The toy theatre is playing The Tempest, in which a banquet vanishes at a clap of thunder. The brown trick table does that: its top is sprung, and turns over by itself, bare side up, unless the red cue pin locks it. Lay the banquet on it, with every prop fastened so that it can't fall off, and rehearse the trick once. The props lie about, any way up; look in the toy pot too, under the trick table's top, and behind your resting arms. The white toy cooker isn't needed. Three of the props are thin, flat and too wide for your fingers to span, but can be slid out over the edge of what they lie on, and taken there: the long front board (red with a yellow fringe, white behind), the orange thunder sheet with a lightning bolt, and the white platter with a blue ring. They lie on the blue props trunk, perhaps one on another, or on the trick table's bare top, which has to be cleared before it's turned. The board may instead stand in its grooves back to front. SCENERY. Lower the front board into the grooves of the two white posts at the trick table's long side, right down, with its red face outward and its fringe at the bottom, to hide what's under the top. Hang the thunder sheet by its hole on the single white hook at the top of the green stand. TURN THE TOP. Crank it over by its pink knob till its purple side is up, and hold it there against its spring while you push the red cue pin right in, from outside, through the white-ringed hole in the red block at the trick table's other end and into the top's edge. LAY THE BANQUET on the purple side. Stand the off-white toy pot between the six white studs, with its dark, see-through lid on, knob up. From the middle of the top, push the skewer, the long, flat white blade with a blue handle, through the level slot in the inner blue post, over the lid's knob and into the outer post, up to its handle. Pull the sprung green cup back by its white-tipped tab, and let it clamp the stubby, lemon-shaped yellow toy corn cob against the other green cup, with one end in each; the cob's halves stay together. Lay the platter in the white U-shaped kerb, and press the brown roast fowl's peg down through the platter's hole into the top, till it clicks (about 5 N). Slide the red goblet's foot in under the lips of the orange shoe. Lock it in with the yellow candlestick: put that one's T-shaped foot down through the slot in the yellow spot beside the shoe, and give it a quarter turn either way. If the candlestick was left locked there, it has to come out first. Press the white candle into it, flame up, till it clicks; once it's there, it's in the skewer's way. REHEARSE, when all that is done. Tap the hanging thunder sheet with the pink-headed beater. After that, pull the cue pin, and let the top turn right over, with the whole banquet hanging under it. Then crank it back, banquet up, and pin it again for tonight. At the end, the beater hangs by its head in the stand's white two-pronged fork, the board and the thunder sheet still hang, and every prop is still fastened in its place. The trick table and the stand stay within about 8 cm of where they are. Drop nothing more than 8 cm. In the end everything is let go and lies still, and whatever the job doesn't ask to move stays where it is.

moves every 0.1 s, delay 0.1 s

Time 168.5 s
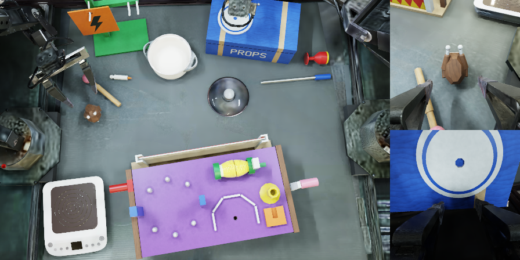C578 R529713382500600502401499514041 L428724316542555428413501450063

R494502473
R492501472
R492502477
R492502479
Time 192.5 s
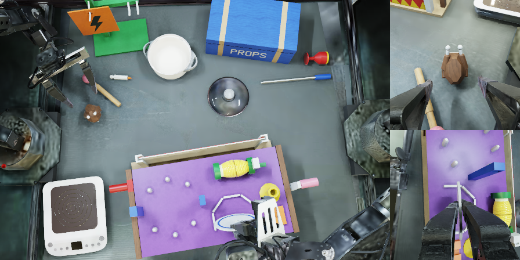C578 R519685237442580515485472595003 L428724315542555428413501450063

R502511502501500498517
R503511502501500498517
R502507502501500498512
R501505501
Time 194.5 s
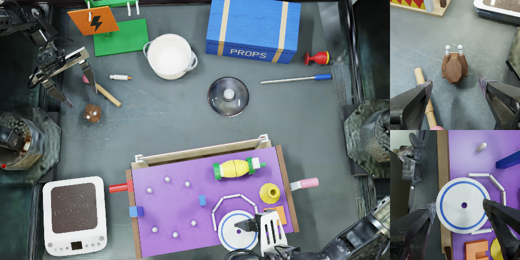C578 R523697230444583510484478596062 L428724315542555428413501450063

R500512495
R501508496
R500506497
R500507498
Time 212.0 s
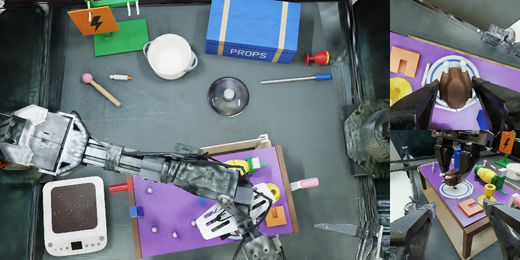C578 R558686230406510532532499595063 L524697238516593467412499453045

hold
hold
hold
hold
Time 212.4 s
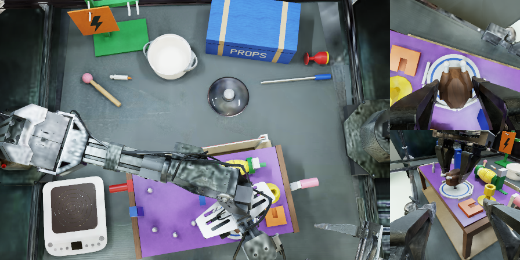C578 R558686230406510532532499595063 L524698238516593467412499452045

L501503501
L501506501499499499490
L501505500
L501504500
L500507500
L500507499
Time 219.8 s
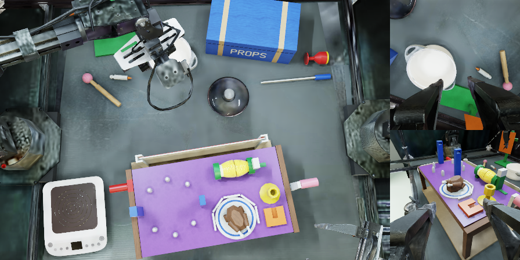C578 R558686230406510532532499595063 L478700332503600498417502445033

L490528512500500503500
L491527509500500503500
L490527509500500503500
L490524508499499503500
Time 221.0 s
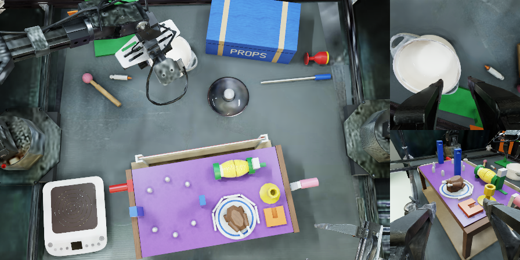C578 R558686230406510532532499595063 L475713339503600501417503445033

L492510501499500503500
L493510501499500503500
L493509500499499503500
L493509500498499503500
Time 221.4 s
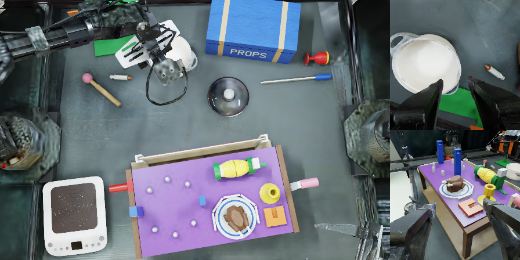C578 R558686230406510532532499595063 L475714339502600501417502445033

L494507501
L496505500
L498503500
hold
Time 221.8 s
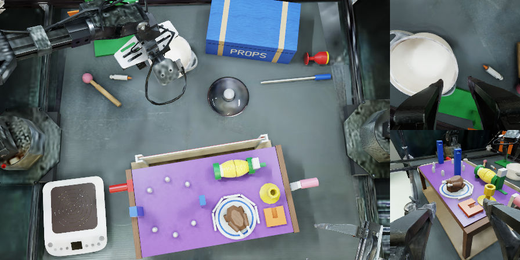C578 R558686230406510532532499595063 L473716339500600500417500444033

hold
hold
L499509500500501500500
L499516501
L499518501501502500500
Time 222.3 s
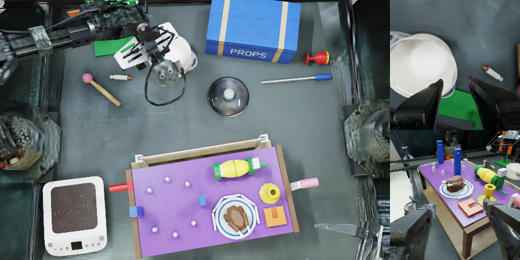C578 R558686230406510532532499595063 L473718339500600499417500445033

L499517501
L499514501
L499511500
L499510501
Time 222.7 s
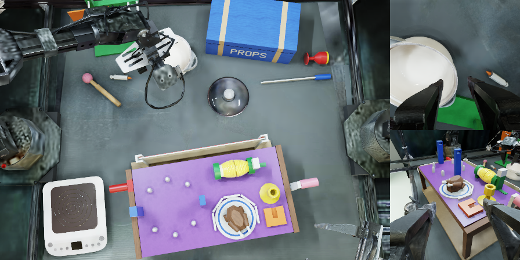C578 R558686230406510532532499595063 L472723339500600500416500446033

L500506501
L500506501
L499507501
L499508501
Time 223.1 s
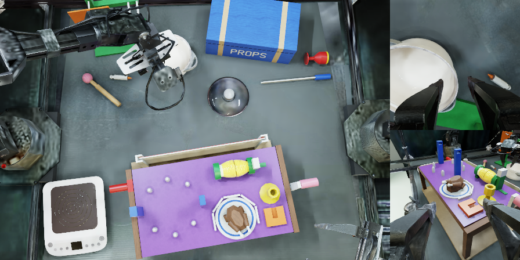C578 R558686230406510532532499595063 L472726339500600500416500446033

L499506501
L500503501
hold
hold
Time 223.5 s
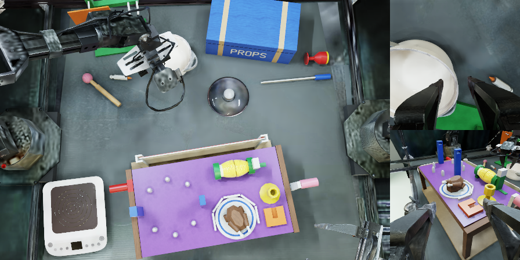C578 R558686230406510532532499595063 L472727339500600500416500446033

hold
L500500501500501500468
L500501501500500500468
L500500500500500500482
L500500500500500500495
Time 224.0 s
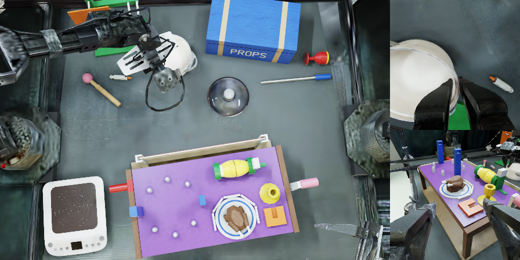C578 R558686230406510532532499595063 L472728339500600500416500446006

L500500500500500500495
L500500500500500500495
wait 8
L500485500
L500471500
L501458493501503499495
L504451485501506497495
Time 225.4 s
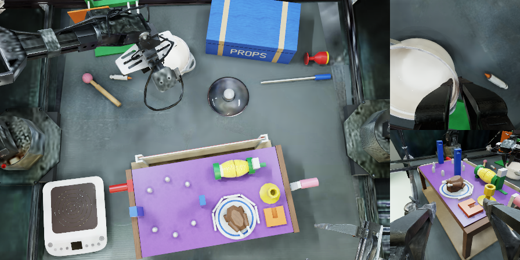C578 R558686230406510532532499595063 L471724339497600499416497446006

L507448469501513497495
L509449454501518497496
L509450445501521497496
L508451444500521496496
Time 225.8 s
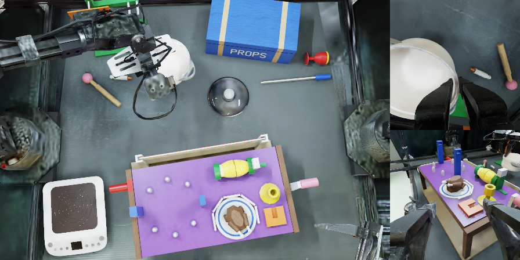C578 R558686230406510532532499595063 L471710328498600499409497459006

L505453444500521497496
L505454444500521497496
L505456442500522497496
L505457440499522497496
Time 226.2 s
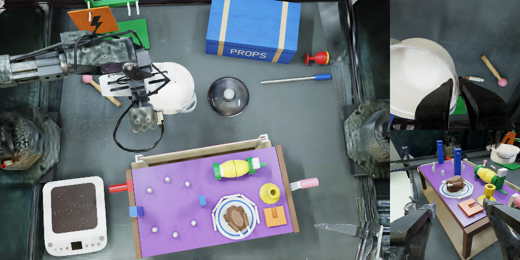C578 R558686230406510532532499595063 L472696309498600499402498483006

L505463447499520497496
L504469454499517497496
L504472459500515497496
L503478472500511497496
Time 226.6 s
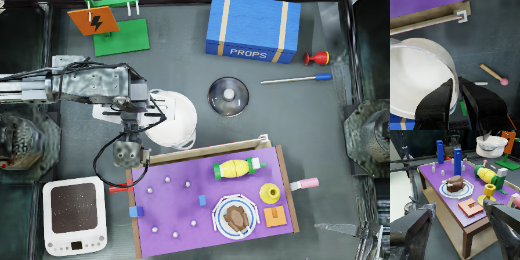C578 R558686230406510532532499595063 L473686292498600499400498505006

L502479469499512497496
L503478466499513497496
L503476459499515497496
L502481468499512497496
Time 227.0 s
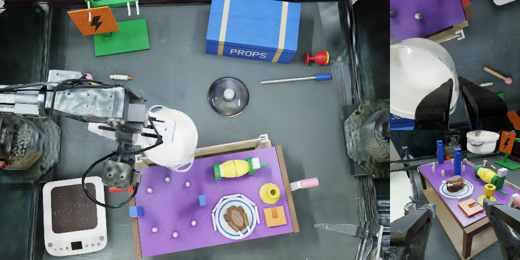C578 R558686230406510532532499595063 L474681282499600499402499519006

L502483468499512498496
L503482465499513498496
L503482460499514498496
L502488468499511499496
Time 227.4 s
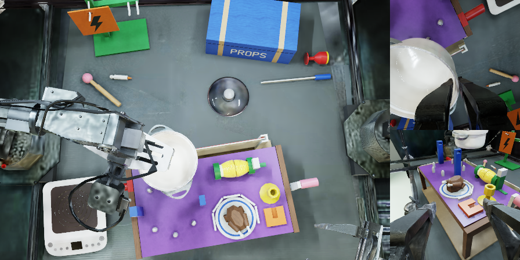C578 R558686230406510532532499595063 L474675270500600499406500534006

L502489474499509499496
L503490477499508499496
L502490477499509499496
L501491478499508499496
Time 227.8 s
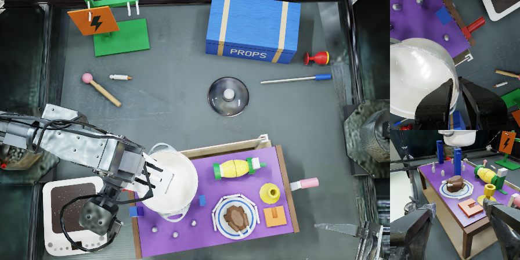C578 R558686230406510532532499595063 L475673264500600498409500542006

L501492481499506499496
L502493484499505499496
L502493486499505499496
L501493486499505499496
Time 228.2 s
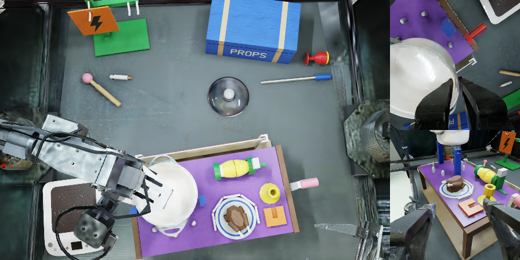C578 R558686230406510532532499595063 L475672259500600498412500547006

L501493486499505499496
L501494486499505498496
L501495489499504498496
L501495492499503499496
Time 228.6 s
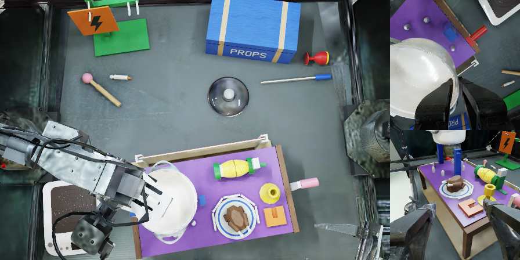C578 R558686230406510532532499595063 L475671257499600498414500550006

L501496494
L501496495
L501496495
L501496495
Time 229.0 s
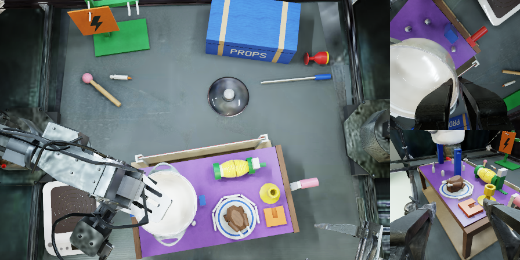C578 R558686230406510532532499595063 L475671256500600498414501551006

L501497495
L500498497
hold
hold
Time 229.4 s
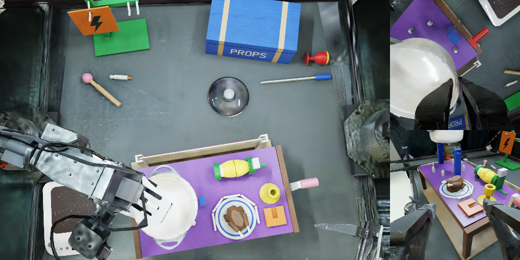C578 R558686230406510532532499595063 L475670255500600497415502552006

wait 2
L501510501499501498496
L501520501498501497496
L500527502498501497496
L498527503497501497496
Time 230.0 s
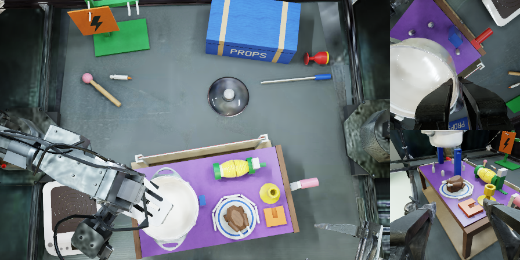C578 R558686230406510532532499595063 L476674254502600496416504554006

L497524503498500498496
L498521504
L499513505
L498511505
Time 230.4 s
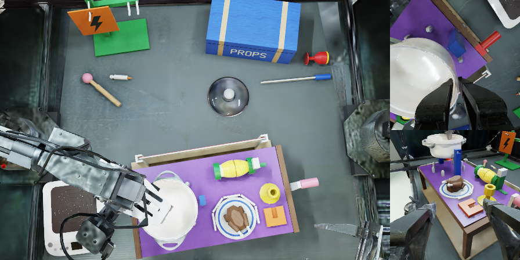C578 R558686230406510532532499595063 L476683254504600494417506555006

L498511505
L498511504
L499507504
L499507504
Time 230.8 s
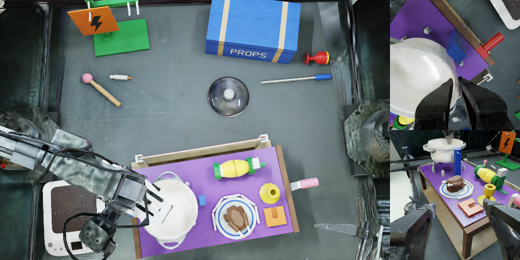C578 R558686230406510532532499595063 L476686254504600494417507555006

L498508504
L498510504
L498510504
L498510505
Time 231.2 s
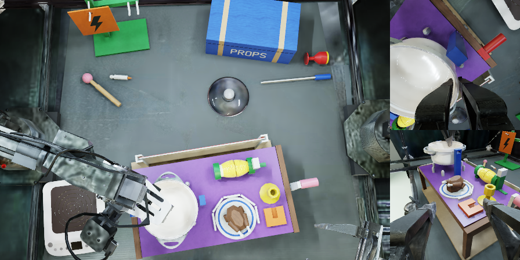C578 R558686230406510532532499595063 L476688254505600494417507555006

L499507505
L498505504
L498504504
L498504504
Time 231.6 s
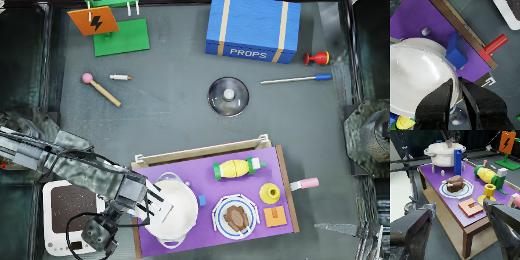C578 R558686230406510532532499595063 L476690254505600494417507555006

L498504504
L499503504
L499502504
L500501503
hold
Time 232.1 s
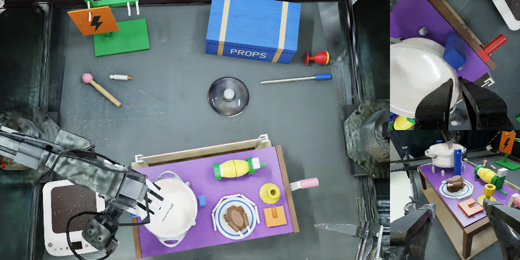C578 R558686230406510532532499595063 L475691254504600494416507554006

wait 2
L500501501
L500504501500500499496
L500507501
L500507501
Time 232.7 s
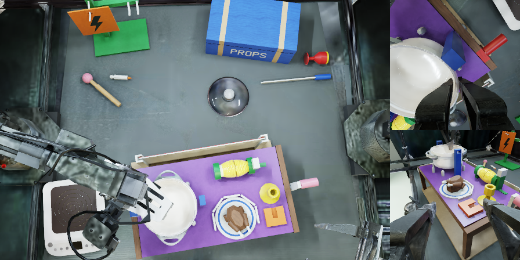C578 R558686230406510532532499595063 L475692255504600494416507554006

L501505500
L501505500
L501506500
L500506500
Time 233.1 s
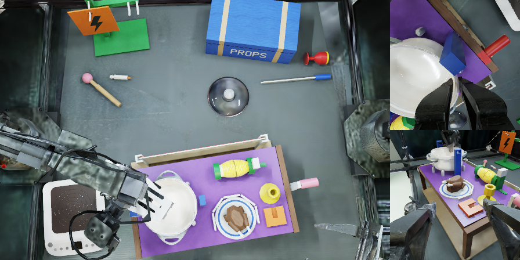C578 R558686230406510532532499595063 L475694255505600494416507554006

L500507499
L500509500
L500508500
L500506500
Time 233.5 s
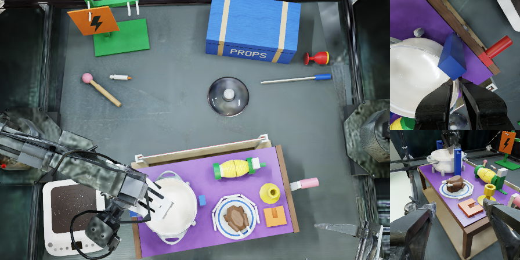C578 R558686230406510532532499595063 L475696255505600494416508554006

L500504500
L500503499
L501503500
L500503500
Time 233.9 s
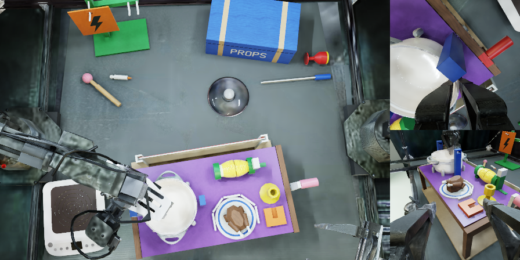C578 R558686230406510532532499595063 L475697255505600494416508554006

L500502500
hold
hold
L500501500500500500514
L500500500500500500513
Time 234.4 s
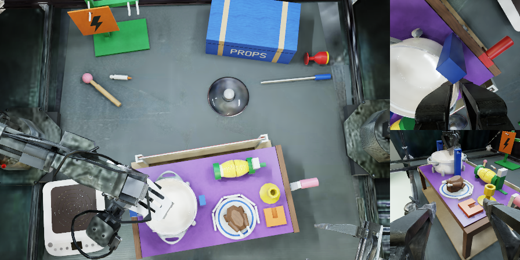C578 R558686230406510532532499595063 L475697255505600494416507554007

L500500500500501500509
hold
hold
hold
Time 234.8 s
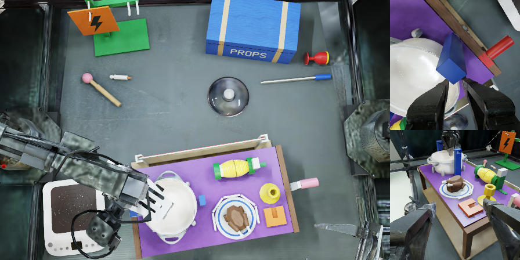C578 R558686230406510532532499595063 L475697255505600494417507555017

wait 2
L499494500
L499488500
L500477501
L501467501
L502472500
L502482500
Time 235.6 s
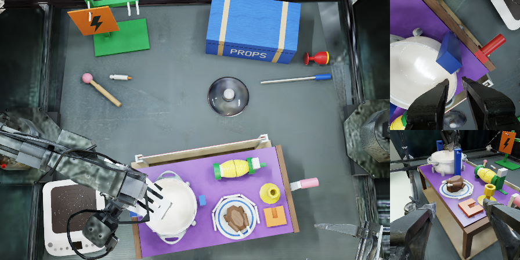C578 R558686230406510532532499595063 L474692255503600495417505555017

L502490499
L502491500
L503491499
L503491500
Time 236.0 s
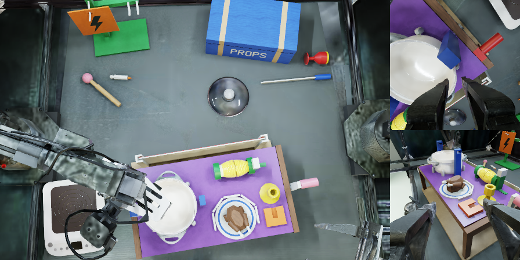C578 R558686230406510532532499595063 L474690255503600495417506555017

L501494500
L501496501
L501498500
hold
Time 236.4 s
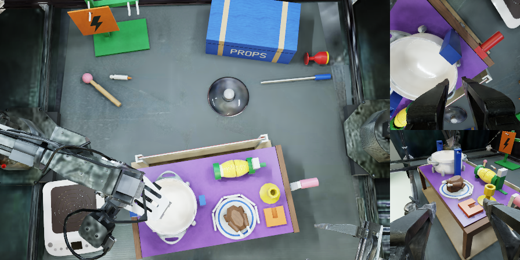C578 R558686230406510532532499595063 L475689255505600494417508555017

hold
hold
hold
L509499512500496500533
L518500524500493501533
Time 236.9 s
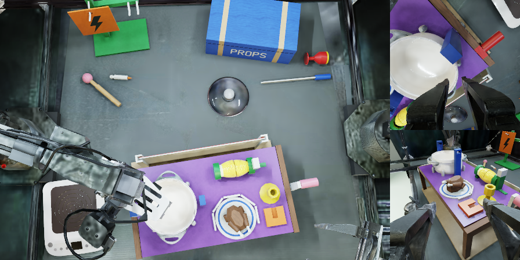C578 R558686230406510532532499595063 L476688256506600494416508554030

L525500532501492502520
L518503523501494502500
L517504522501495502500
L520505524501494502500
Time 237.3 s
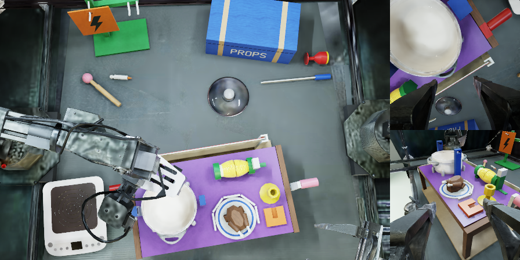C578 R558686230406510532532499595063 L482687265506600494412508547050

L524506532501492502500
L517505524501494501500
L517507524501495502500
L520509525501495502500
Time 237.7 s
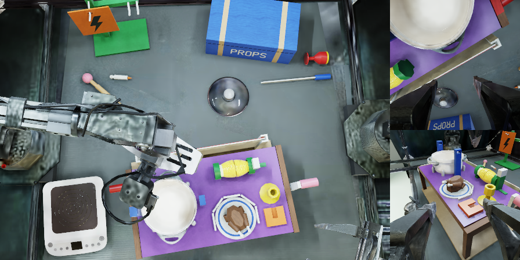C578 R558686230406510532532499595063 L489688275505600495408507539050

L524512532501493502500
L517509524501494501500
L516511522501495502500
L520514523501494502500
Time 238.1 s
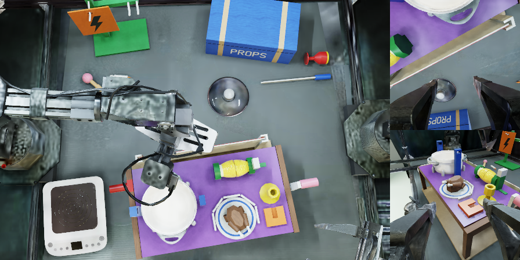C578 R558686230406510532532499595063 L496690283505600496405506532050

L523517530501493502500
L515513523501495501500
L515515521501495501500
L518518521500495501500
